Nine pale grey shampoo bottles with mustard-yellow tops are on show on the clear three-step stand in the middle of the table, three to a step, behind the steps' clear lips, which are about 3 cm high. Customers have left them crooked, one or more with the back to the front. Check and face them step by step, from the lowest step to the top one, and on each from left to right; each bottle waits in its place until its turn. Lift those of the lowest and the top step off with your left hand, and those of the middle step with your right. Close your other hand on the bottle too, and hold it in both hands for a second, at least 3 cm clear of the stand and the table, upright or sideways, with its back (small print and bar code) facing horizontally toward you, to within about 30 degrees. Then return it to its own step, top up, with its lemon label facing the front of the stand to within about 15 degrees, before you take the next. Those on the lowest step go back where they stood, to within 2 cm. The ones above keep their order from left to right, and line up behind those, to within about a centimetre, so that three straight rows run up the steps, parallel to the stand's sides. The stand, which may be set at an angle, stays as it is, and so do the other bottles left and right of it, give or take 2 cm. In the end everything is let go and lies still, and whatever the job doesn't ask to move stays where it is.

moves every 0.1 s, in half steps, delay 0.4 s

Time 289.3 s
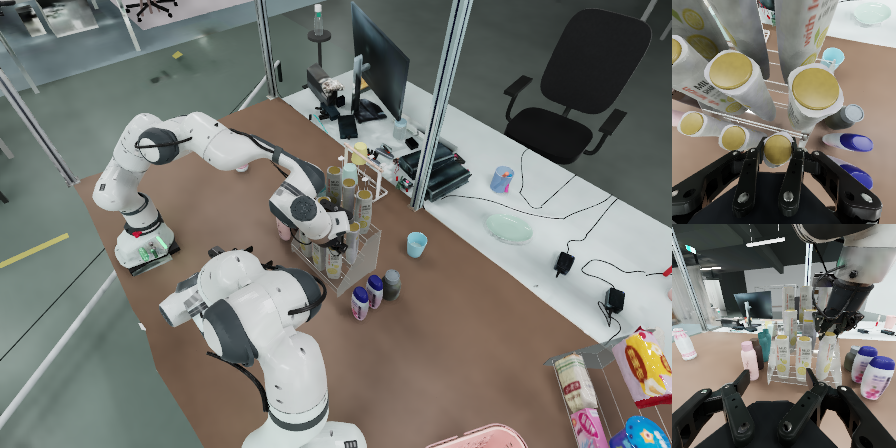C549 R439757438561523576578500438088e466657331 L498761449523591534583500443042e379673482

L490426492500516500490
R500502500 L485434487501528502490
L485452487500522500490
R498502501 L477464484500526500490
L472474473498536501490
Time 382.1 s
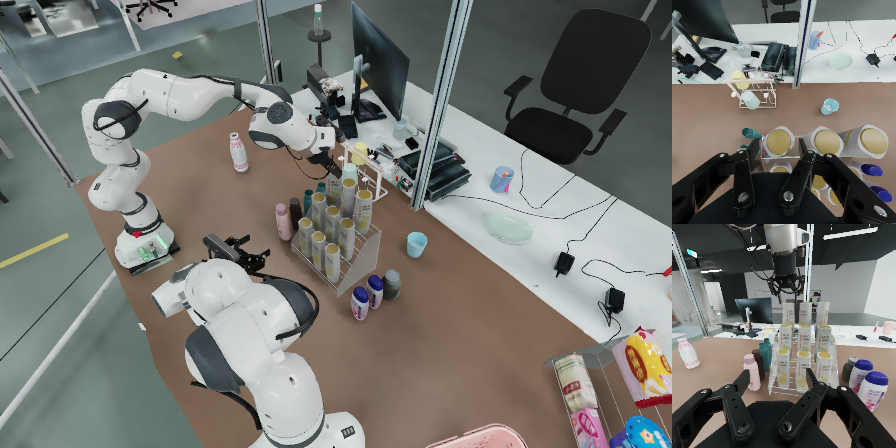C549 R439742438561522576578500438088e463651319 L497720498539586533564501423066e352650488

L508512503
L506508504498498501460
L505504502498498501460
L504500500500498500460
L502500499500500500460
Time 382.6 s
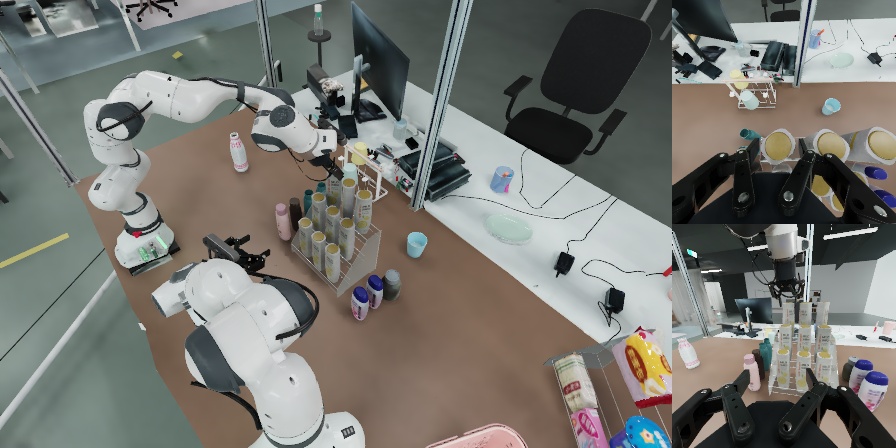C549 R439742438561522576578500438088e463651319 L498723499539586533564501423066e354651488

L502502499500500500460
L502502499500500500460
L502502499500500500460
L502488499500500500460
L502476499
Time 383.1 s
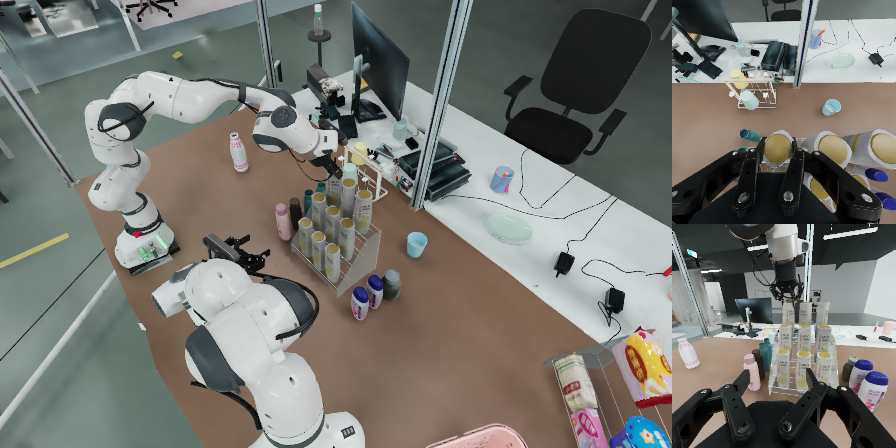C549 R439742438561522576578500438088e463651319 L499723499539586533564501423042e354651488

L502446499500502500490
L501424502500504500490
L496430502500504500490
R499500498 L497436499500514500490
L501436497498526501490
